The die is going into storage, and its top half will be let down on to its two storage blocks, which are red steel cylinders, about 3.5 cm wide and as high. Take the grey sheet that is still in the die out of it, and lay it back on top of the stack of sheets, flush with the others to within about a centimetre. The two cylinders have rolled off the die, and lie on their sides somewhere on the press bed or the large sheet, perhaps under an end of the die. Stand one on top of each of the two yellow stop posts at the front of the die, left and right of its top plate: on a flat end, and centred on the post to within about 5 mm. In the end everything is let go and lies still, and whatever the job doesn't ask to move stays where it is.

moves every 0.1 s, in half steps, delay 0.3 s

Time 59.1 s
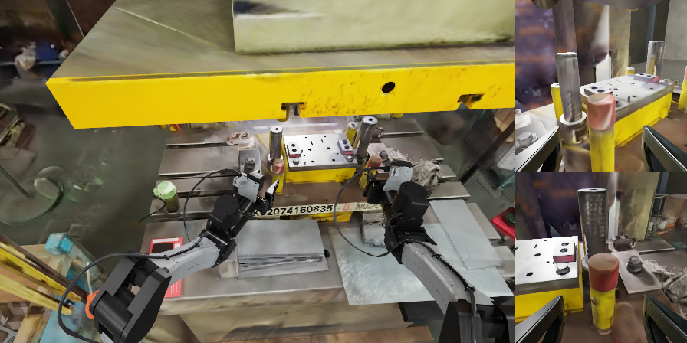C548 R584649387507515599600501492064 L503650386555490583584501445064

hold
hold
hold
hold
hold
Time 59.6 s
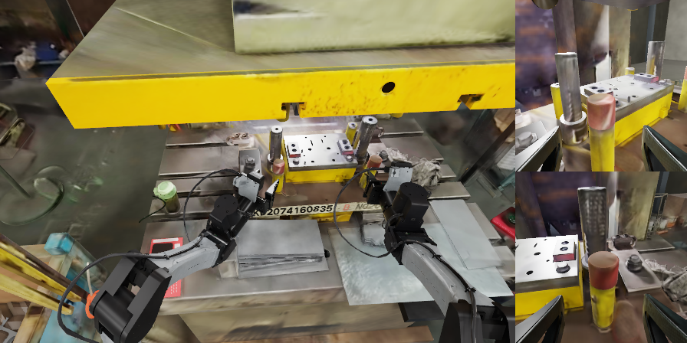C548 R584650387507515599600501492064 L503650386555490583584501445064

hold
hold
hold
hold
hold
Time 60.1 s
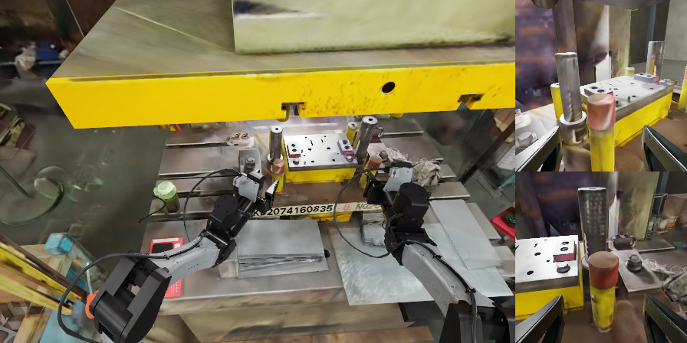C548 R584650386507515599600501492064 L503650386555490583584501445064

hold
hold
hold
hold
hold
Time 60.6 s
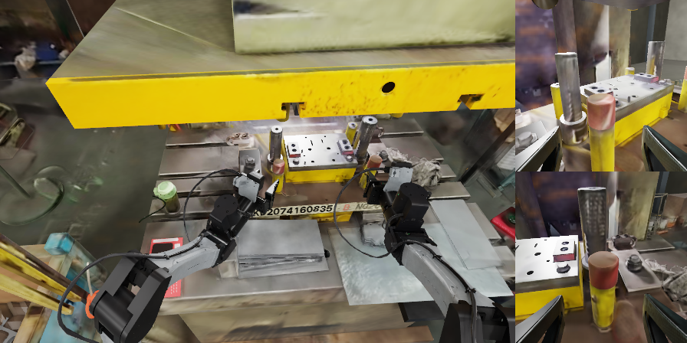C548 R584650386507515599600501492064 L503650386555490583584501445064

done
